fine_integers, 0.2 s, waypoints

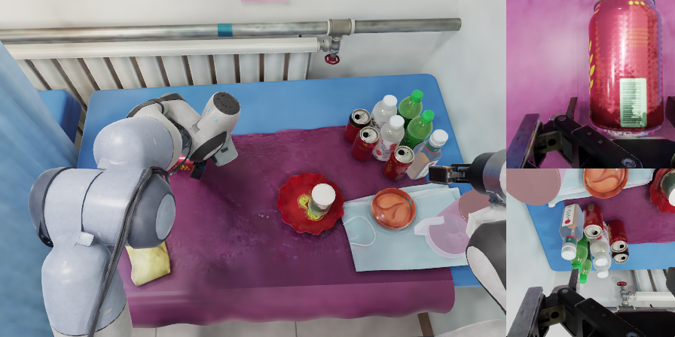R 350 -361 403, 49 0 -87, 0 100 0, 88. L 591 212 27, 4 34 -94, 98 -18 -2, 88. Camera 1 42 1142, 45 0 -89, -4 -100 -2
35040,-36125,40295,-30,26307,-6,8776,59052,21219,2696,-22153,-18347,-3709,8800

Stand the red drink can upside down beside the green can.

35062,-36154,40281,70,26373,-10,8779,59332,21928,2622,-21940,-18331,-4277,8780
